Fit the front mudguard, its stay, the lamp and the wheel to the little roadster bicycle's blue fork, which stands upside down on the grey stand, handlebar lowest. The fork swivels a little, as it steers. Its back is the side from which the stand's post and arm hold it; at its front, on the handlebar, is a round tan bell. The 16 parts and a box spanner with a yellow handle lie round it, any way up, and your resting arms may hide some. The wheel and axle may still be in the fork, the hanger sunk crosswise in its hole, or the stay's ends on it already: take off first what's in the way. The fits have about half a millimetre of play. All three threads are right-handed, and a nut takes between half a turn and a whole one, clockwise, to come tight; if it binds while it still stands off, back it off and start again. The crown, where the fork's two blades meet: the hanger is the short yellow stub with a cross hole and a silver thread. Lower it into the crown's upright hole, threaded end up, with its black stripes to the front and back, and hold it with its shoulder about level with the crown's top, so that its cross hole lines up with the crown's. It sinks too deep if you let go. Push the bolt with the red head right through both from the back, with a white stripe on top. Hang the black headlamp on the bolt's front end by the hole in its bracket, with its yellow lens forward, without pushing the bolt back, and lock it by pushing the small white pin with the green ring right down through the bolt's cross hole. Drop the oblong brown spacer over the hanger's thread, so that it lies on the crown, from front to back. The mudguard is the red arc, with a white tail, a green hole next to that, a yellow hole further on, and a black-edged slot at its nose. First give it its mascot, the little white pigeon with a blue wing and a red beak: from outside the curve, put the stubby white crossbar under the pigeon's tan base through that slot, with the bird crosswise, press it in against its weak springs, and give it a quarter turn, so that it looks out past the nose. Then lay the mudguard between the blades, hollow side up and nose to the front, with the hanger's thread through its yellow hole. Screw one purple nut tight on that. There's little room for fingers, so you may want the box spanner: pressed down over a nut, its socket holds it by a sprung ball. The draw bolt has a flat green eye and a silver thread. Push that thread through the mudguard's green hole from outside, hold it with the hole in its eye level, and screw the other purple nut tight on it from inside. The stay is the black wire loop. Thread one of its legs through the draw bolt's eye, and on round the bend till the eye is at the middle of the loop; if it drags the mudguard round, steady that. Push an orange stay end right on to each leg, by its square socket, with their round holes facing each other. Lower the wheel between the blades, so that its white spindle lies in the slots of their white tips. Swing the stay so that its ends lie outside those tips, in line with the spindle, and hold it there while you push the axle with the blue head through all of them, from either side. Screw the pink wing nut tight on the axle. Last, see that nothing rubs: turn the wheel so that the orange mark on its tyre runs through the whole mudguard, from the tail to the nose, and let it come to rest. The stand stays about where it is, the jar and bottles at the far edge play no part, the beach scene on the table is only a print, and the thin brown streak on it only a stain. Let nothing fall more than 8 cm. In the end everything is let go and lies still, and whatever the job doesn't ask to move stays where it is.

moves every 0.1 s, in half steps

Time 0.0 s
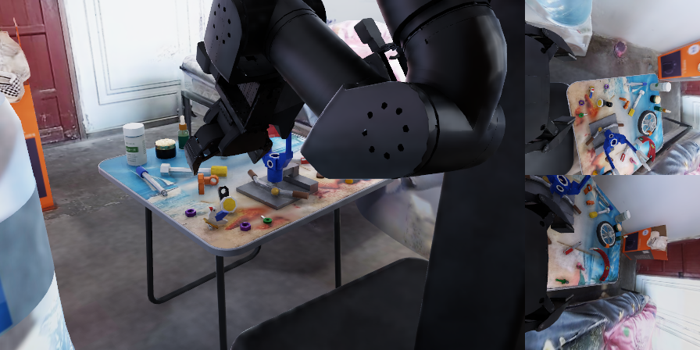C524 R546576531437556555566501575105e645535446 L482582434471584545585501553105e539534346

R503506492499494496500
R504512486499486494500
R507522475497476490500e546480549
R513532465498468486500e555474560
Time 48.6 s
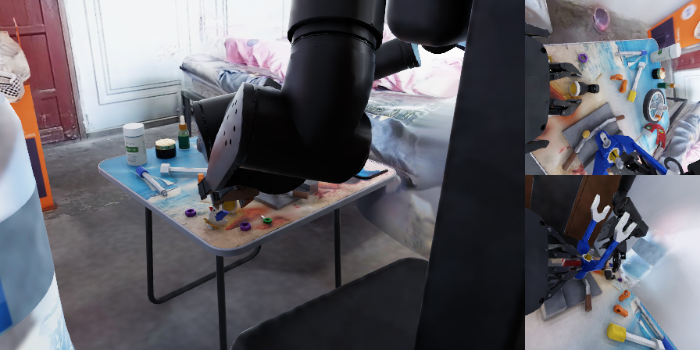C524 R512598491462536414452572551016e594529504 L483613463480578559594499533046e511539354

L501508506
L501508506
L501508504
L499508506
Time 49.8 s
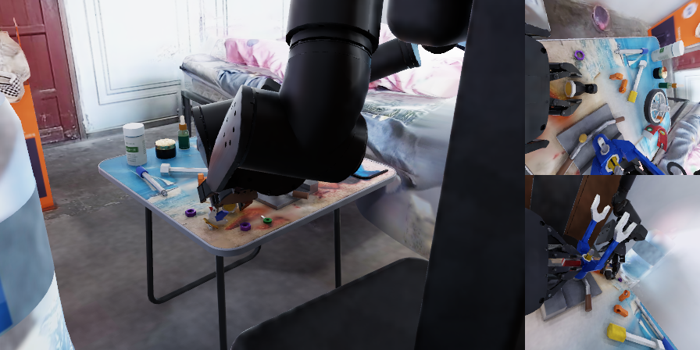C524 R512598491462536414452572551016e594529504 L482616465480578559594499533041e510540356

L502502500500500500460
L502502500500500500464
L502502500498500500468
L502504500498500500468
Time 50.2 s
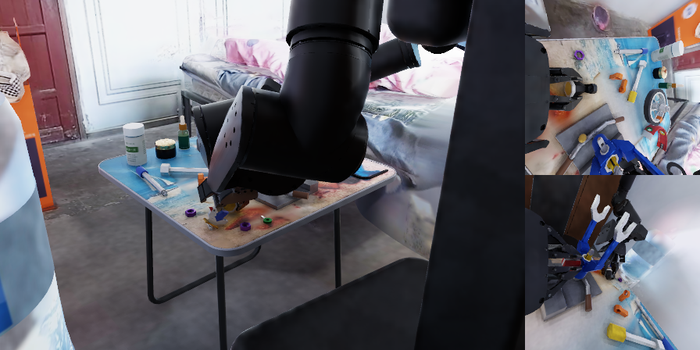C524 R512598491462536414452572551016e594529504 L482615465480578559594499534032e510540356

L500502500500500500468
hold
hold
L503502496
L502502498
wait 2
L500492498
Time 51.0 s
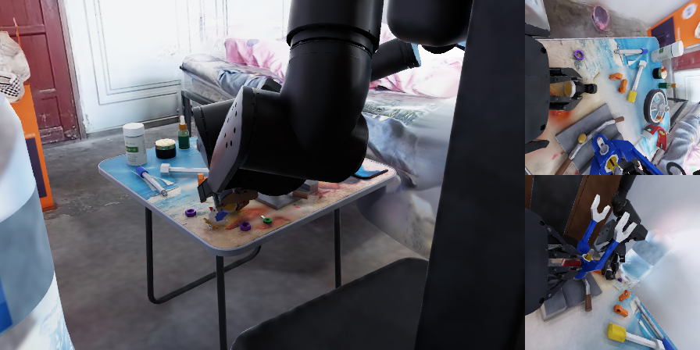C524 R512598491462536414452572551016e594529504 L482615465480578559594499534032e510540356

L500480498
L503468504504510501490
L507460509508520499490
L511474510510528497490
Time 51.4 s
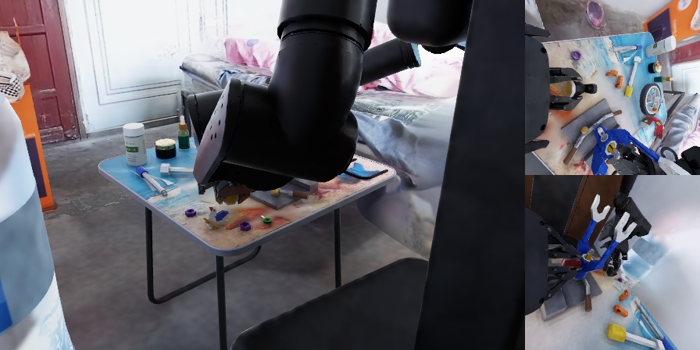C524 R512598491462536414452572551016e594529504 L484610466487576563597497524032e506538354

L512486514512532498490
L511498510510534499490
L511500510510534499490
L511498510510532499490
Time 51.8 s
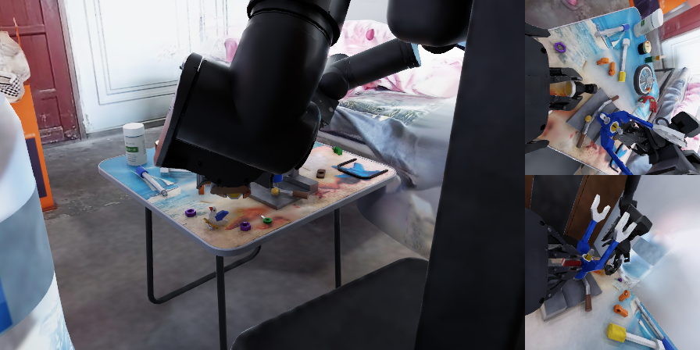C524 R512598491462536414452572551016e594529504 L487609468504571571600494500032e497534352

L511498510510532497490
L511498510510532497490
L507500509510532499490
L509500509510532499490
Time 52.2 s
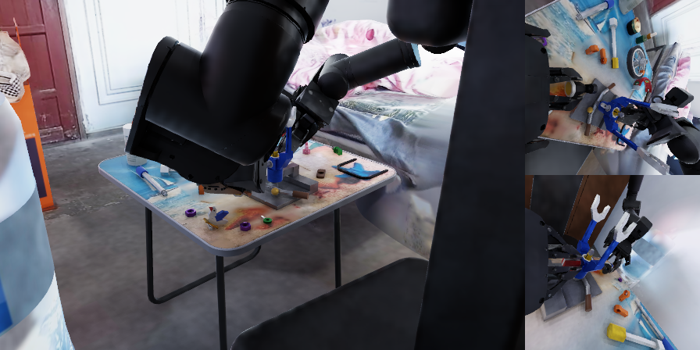C524 R512598491462536414452572551016e594529504 L489608470520565573597493479032e491532353

L507500507510530499490
L503500504506520499490
L501502504504518501490
L505500507506520499490
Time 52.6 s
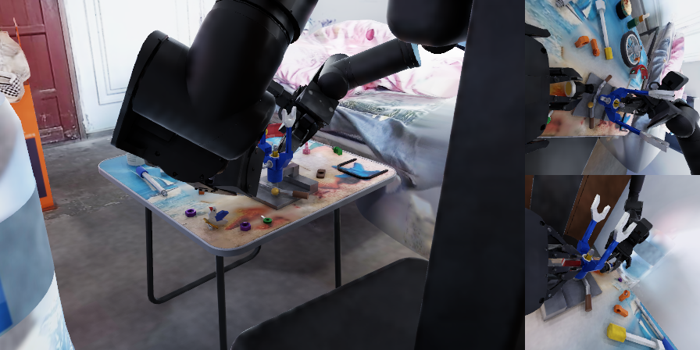C524 R512598491463536414452572551016e594529504 L491608471535560571591494460032e488532357

L503500506508520499490
L501500504504512501490
L501500504504510501490
L505498505506514499490
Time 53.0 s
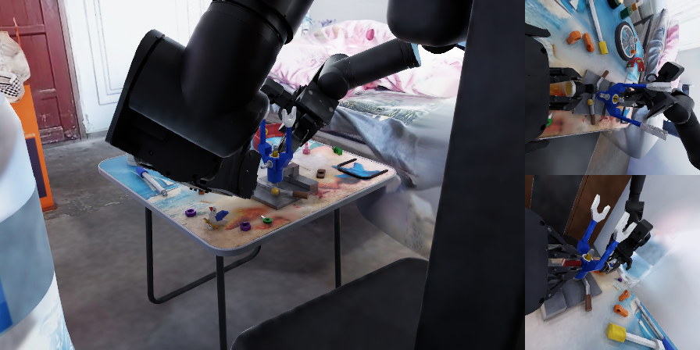C524 R512598491463536414452572551016e594529504 L493607472543557570587496450032e486532360

L505500507506516499490
L503500506504516499490
L503498506504516499490
L503498506506516499490
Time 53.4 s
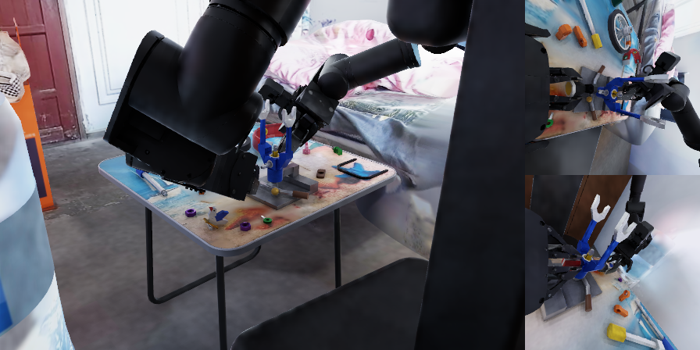C524 R512598491463536414452572551016e594529504 L494607473552554566580496440032e485533364

L503498506506516499490
L503500504506516501490
L503500506506516501490
L505500507506516499490
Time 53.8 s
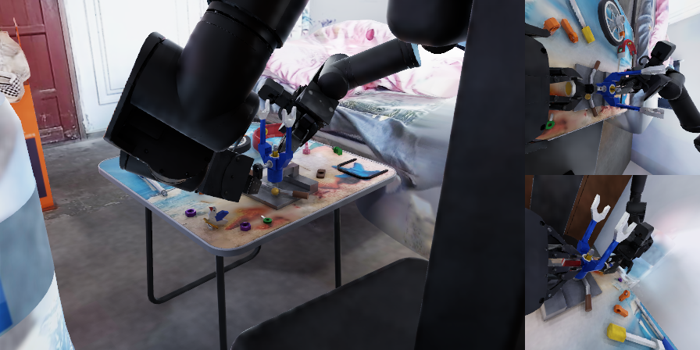C524 R512598491463536414452572551016e594529504 L495607473559551562573499432032e484534368

L501500506504512499490
hold
hold
hold
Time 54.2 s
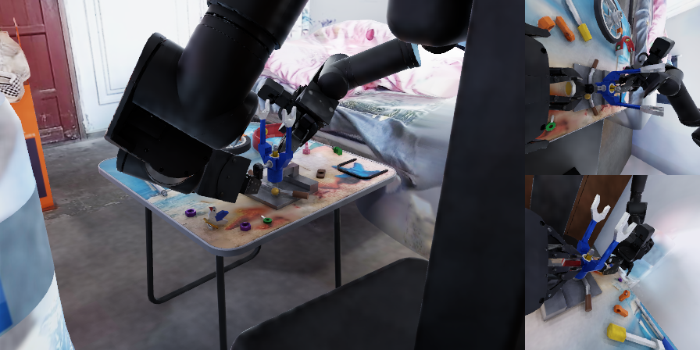C524 R512598491463536414452572551016e594529504 L495607474562550560569499428032e484534372

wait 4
L502500502498500498490
L504500503
L503500504
L501500504
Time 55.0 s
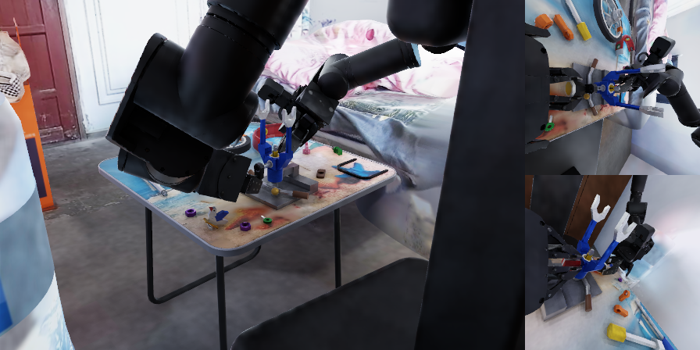C524 R512598491463536414452572551016e594529504 L496607475563550559569498428032e484534372

L501500504
L500500502
L502500500
hold
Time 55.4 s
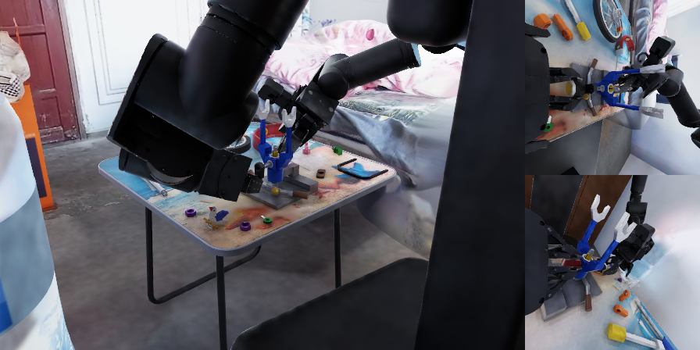C524 R512598491463536414452572551016e594529504 L496607475563550559569498428032e484535372

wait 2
L502502500
hold
L500502502
hold
L500500502
L500498502
L500496502
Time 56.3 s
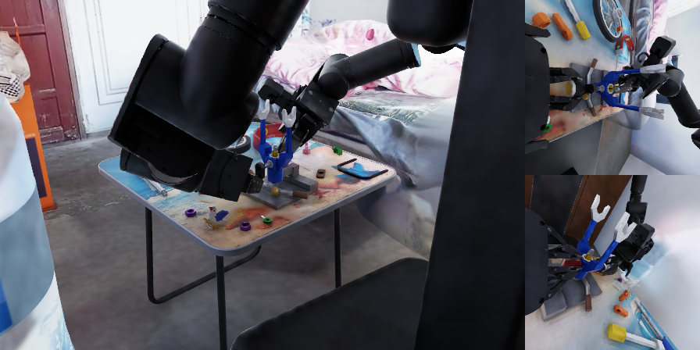C524 R512598491463536414452572551016e594529504 L496607475563550560569498428032e484535373

L502496502
L502498500
L502500502
L504500503
L503500504
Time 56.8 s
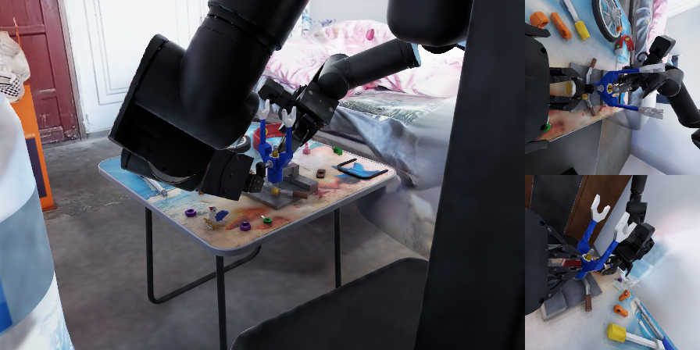C524 R512598491463536414452572551016e594529504 L497607476563550559569498428032e484535373

L503500504
L505500505
L505498505
L503498504
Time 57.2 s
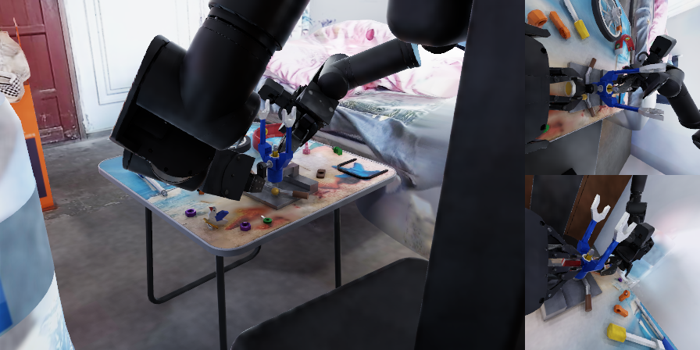C524 R512598491463536414452572551016e594529504 L497607476563550560570498428032e485535373

L501498504
L502498502
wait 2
L503498504
L505498507
L507498507
L507498507
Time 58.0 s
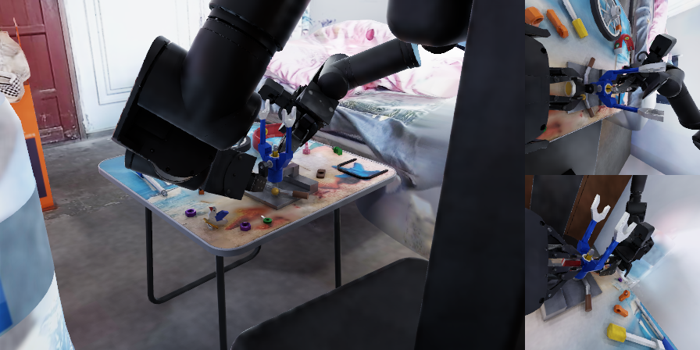C524 R512598491463536414452572551016e594529504 L498607477563550560570498428032e485535373

L507498507
L507498507
L507498507
L507498507
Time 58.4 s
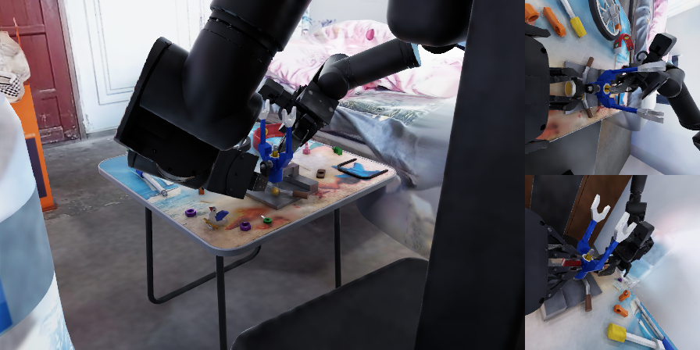C524 R512598491463536414452572551016e594529504 L499607478563550560570498428032e485535374

L507498507
L507498509
L509498509
L507498507
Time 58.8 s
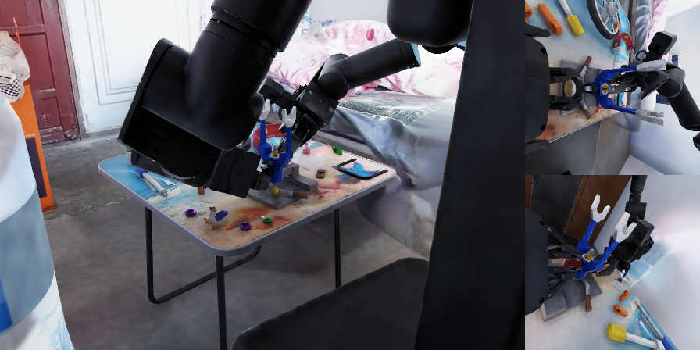C524 R512598491463536414452572551016e594529504 L500607479563550560570498428032e485536374

L503498504
L502498502
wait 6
L502498502500500500514
L502498502500500500510
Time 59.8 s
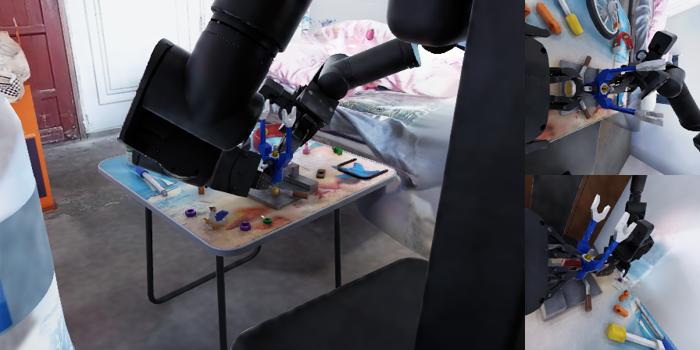C524 R512598491463536414452572551016e594529504 L501607479563550559569498428036e486536375

L502498502502500500509
L496504497
L496506497
L497506496
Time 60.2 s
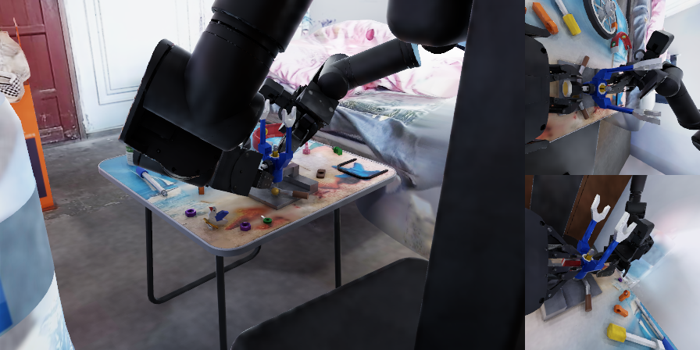C524 R512598491463536414452572551016e594529504 L501606480563549560569499428041e486536375

L496504497
L496504497
L497504496
L497504496
L497504496
L497506496
L497506496
L496506497
L496506497
L496504497
L498502498
L498502498
L496502497
L496504497
L496504497
L496504497
L498502498
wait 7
L491494493
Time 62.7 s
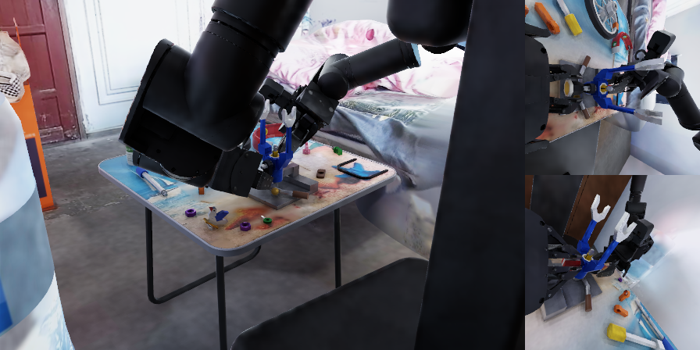C524 R512598491463536414452572551016e594529504 L501607479563550560569499428041e485536374

L484488486
L485490488
L487490488
L486486482500504502500
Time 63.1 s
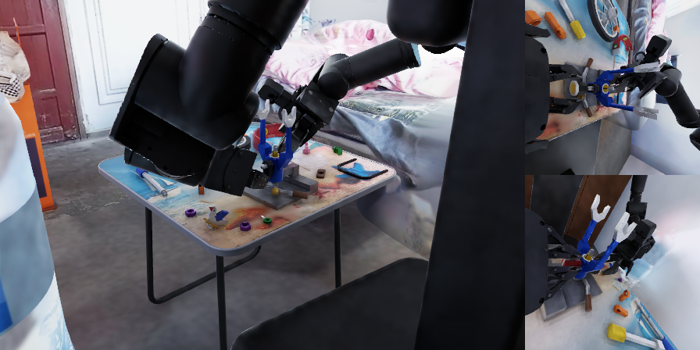C524 R512598491463536414452572551016e594529504 L498605476563550559569499428041e484534372

L483484479499504504500
L484484482501504504500
L492490487
L499496490502514512489
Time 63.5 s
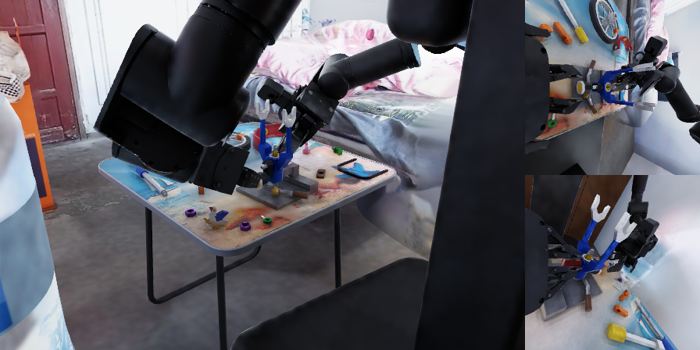C524 R512598491463536414452572551016e594529504 L495603473563552558568501426041e482532369

L506500487503524523489
L508500489504528527492
L510502487502528527500
L510502487502528527500
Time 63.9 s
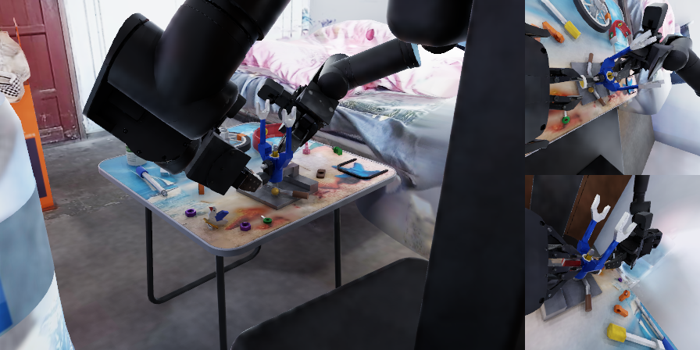C524 R512598491463536414452572551016e594529504 L496604470562562548552513416031e479530369

L510502487504528527500
L510502487505528525500
L510502487503528525500
L508500487502528527500
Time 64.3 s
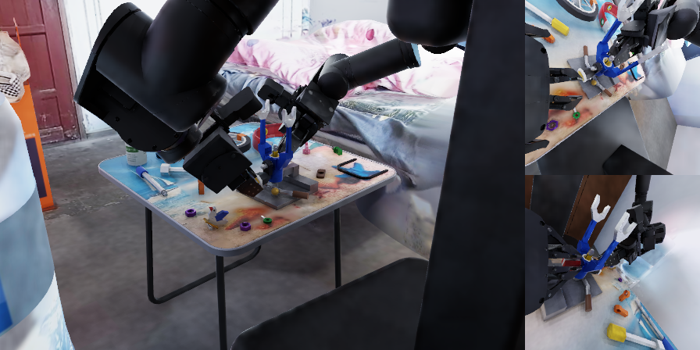C524 R512598491463536414452572551016e594529504 L497605467556574537529524407031e476528369

L510500489504528527500
L510502487504528527500
L510502487504528527500
L510500487502530527500
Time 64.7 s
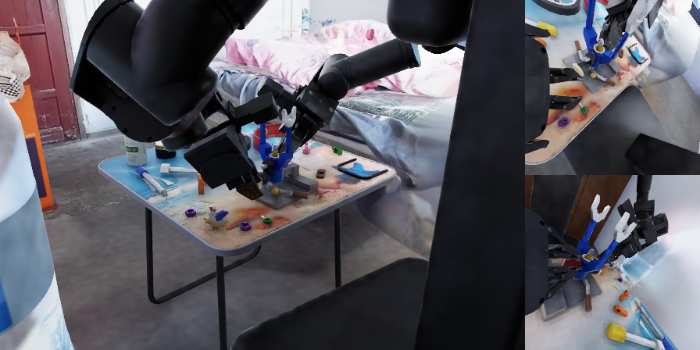C524 R512598491463536414452572551016e594529504 L498606464548583530508530405031e474526369

L510500487502530527500
L510502487504528527500
L510502485505528525500
L512502485503528525500
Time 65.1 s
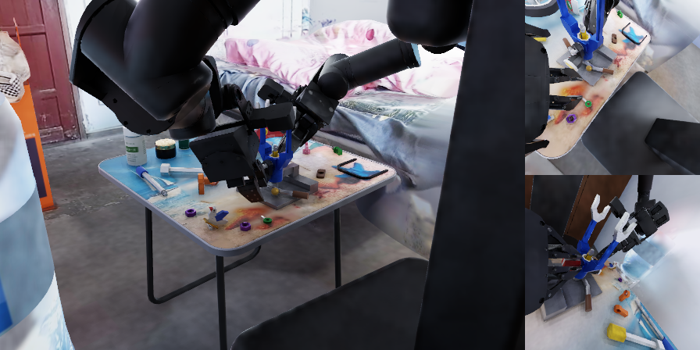C524 R512598491463536414452572551016e594529504 L499606461535591522480531407031e472525369

L508502487502528527500
L510502487502528527500
L510502487502528527500
L510502487503528525500
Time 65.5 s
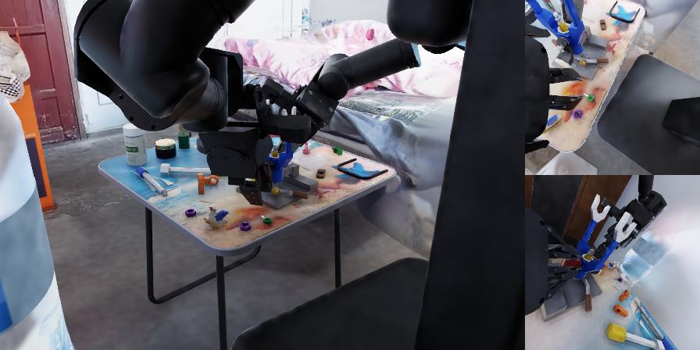C524 R512598491463536414452572551016e594529504 L501607458520596519457526414031e472524370

L510502487503526523500
L507502491502516516500
L507500493502516514500
L505502493502518516500
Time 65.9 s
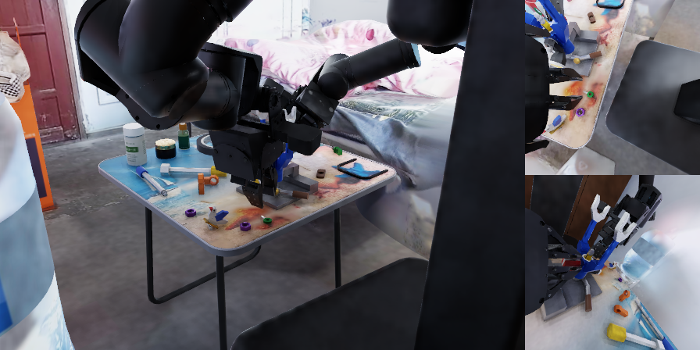C524 R512598491463536414452572551016e594529504 L501608456510598519443521421031e472524370

L507502491502518516500
L507500495501510510500
L507500495501510508500
L503502494500512512500
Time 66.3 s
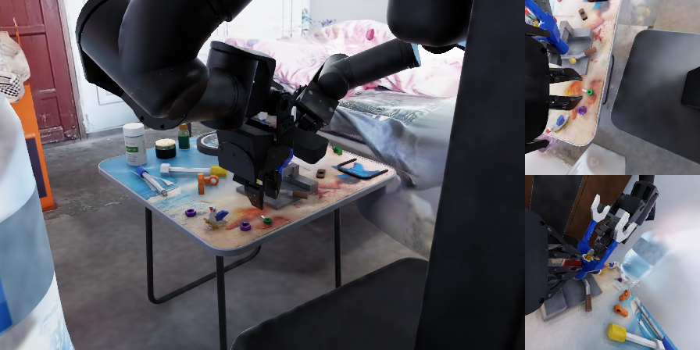C524 R512598491463536414452572551016e594529504 L502608455503598519434516426031e472524370

L505502493500514512500
L507500495502514512500
L504500497501510508500
L505500495501510508500
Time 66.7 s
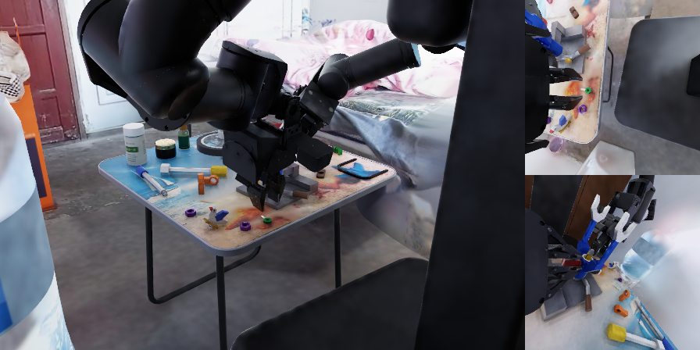C524 R512598491463536414452572551016e594529504 L503608454498598520428512431031e472524370

L503500496500512512500
L505502493500514512500
L507502495502514512500
L505502495501508508500
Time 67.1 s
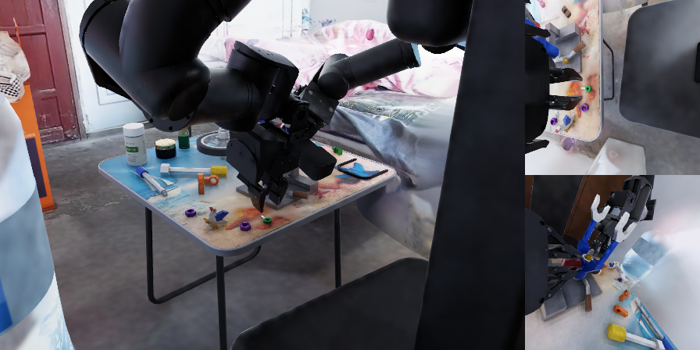C524 R512598491463536414452572551016e594529504 L503609453490597522421506438031e472525370

L505502495499508508500
L505502495501512510500
L507500495501512510500
L504500497501506504500
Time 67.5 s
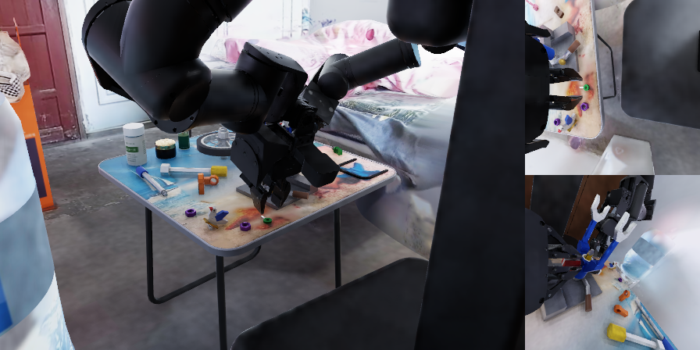C524 R512598491463536414452572551016e594529504 L503609452486596523418501443031e472525370

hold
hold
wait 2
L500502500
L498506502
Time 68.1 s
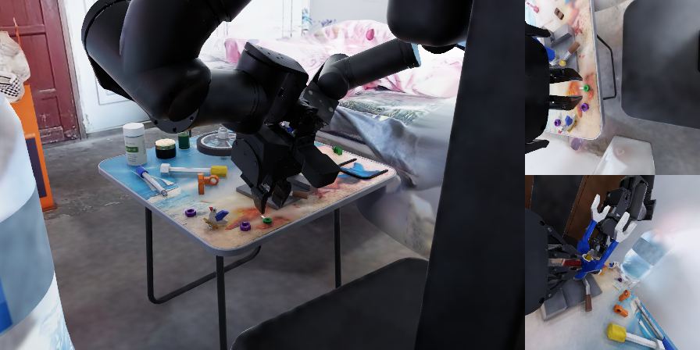C524 R512598491463536414452572551016e594529504 L504609452486596523417501444031e472525370

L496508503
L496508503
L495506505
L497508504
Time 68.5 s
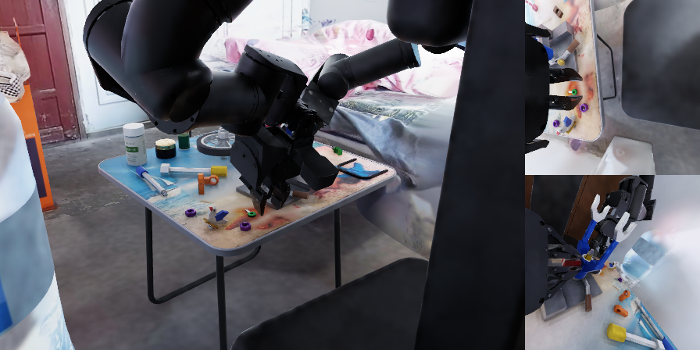C524 R512598491463536414452572551016e594529504 L503610453486596523417501444031e473525371

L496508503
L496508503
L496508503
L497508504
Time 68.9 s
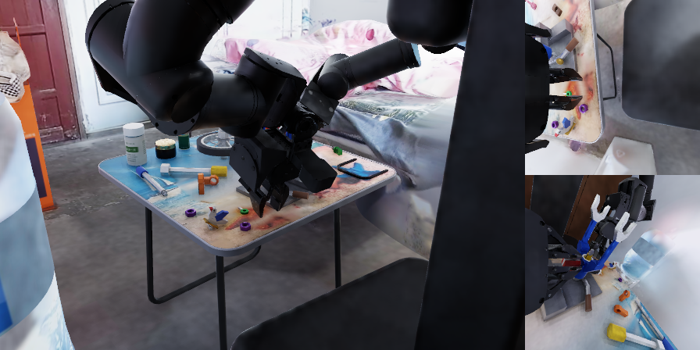C524 R512598491463536414452572551016e594529504 L503612453486596523417501444031e473526371

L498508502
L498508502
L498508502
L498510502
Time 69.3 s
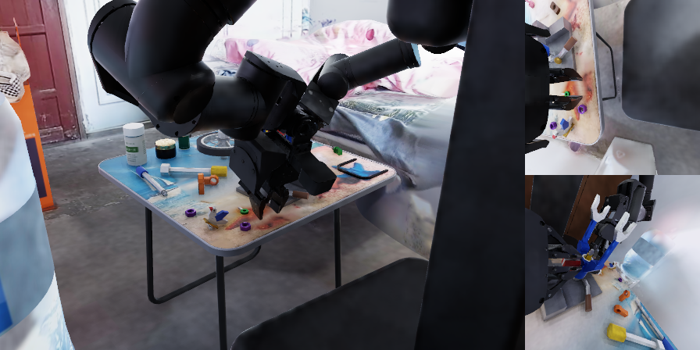C524 R512598491463536414452572551016e594529504 L503613453486596523417501444031e473526372

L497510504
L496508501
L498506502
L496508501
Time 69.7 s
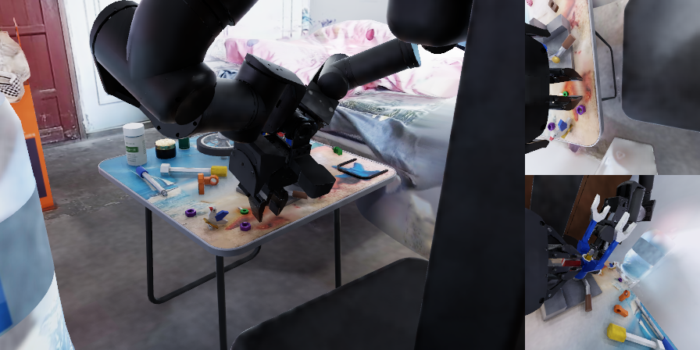C524 R512598491463536414452572551016e594529504 L502615454486596523417501444031e474527372

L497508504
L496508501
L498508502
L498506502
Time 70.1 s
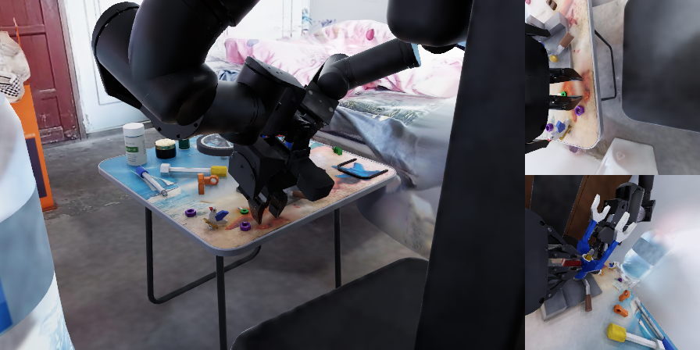C524 R512598491463536414452572551016e594529504 L502616454486596523417501444031e474527373

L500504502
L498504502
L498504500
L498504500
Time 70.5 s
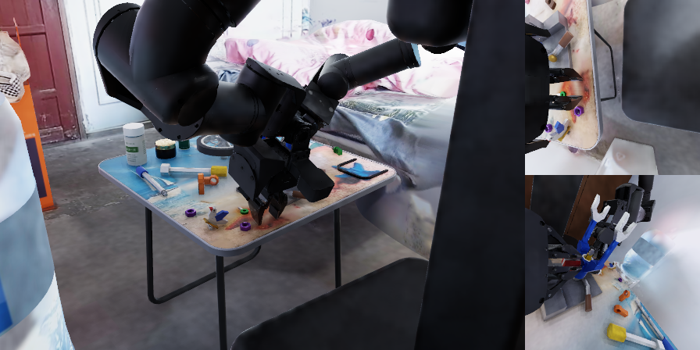C524 R512598491463536414452572551016e594529504 L502616454486596523417501444031e474527373

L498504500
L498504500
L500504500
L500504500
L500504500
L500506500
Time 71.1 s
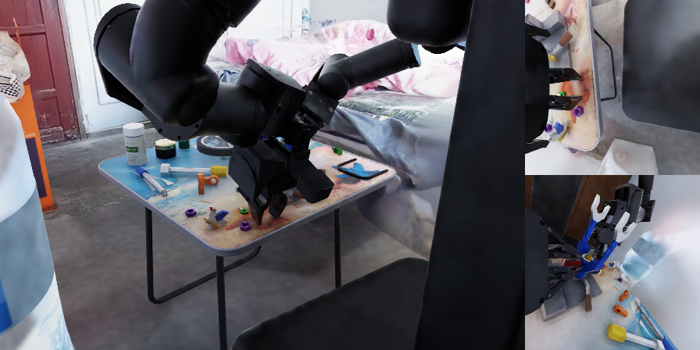C524 R512598491463536414452572551016e594529504 L502617454486596524417501444031e474527373

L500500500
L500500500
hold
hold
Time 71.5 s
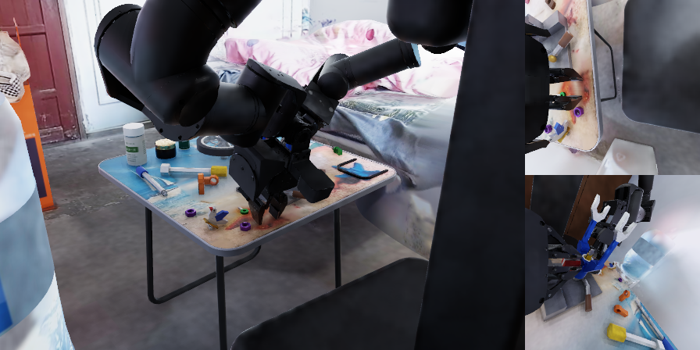C524 R512598491463536414452572551016e594529504 L502617455486596524417501444031e474528373

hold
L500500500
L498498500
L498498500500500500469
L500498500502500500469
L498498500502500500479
